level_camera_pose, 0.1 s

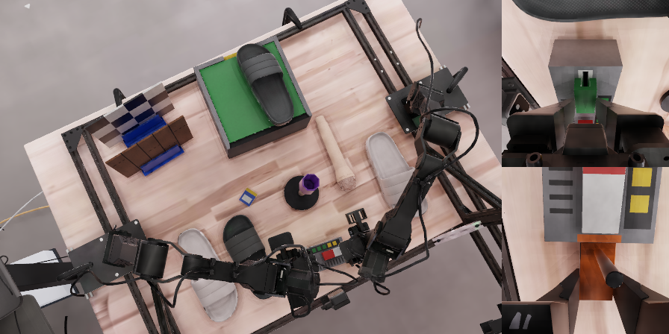R 304 1358 29, -17 98 -7, -33 1 94, 26. L 144 1320 -26, 45 88 15, -32 0 95, 22. Camera 1386, 1 98 18, 100 -1 0
R576839257483598493467501594026 L536830244545588515468500595022

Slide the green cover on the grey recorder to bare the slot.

R576839257483598493467501594000 L541830246546588515468500595015
